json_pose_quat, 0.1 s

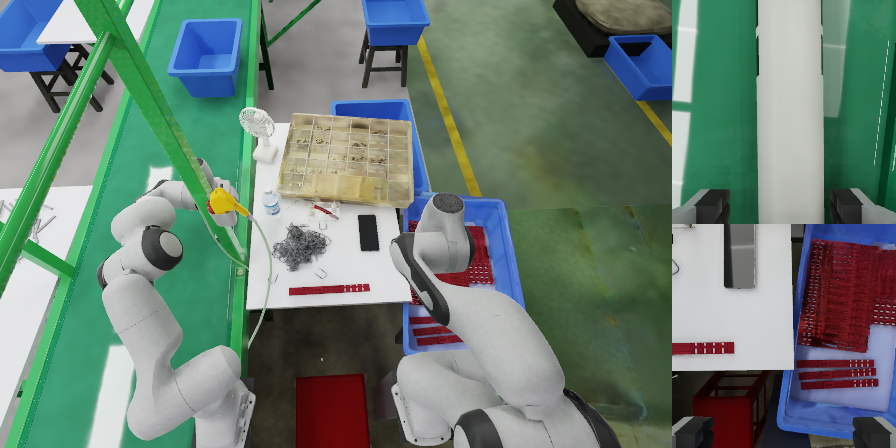R 326 -305 297, -2 0 -100, -1 -100 0, 78. L 708 420 25, -2 0 -100, 15 -99 -1, 55. Camera -92 -24 1217, 51 -3 -86, -5 -100 1
{"right": {"position": [0.326, -0.305, 0.297], "rotation": [0.002, 1.000, -0.004, -0.008], "gripper": 0.078}, "left": {"position": [0.708, 0.420, 0.025], "rotation": [0.003, -0.997, -0.073, 0.009], "gripper": 0.055}}

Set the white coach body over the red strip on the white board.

{"left": {"position": [0.719, 0.418, 0.018], "rotation": [0.002, -0.997, -0.078, 0.000], "gripper": 0.057}}
